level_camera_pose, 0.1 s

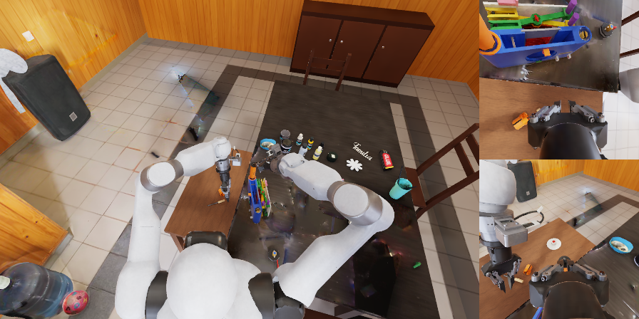R 95 923 726, -43 70 57, 80 0 60, 8. L -35 1061 603, 12 91 -39, -12 -38 -92, 17. Camera 1162, 2 77 63, 100 -2 0
R524731432457570557580500560008 L491765401512591461488462408017

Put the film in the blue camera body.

R524734431457570557580500560000 L491765401512591461488462408018
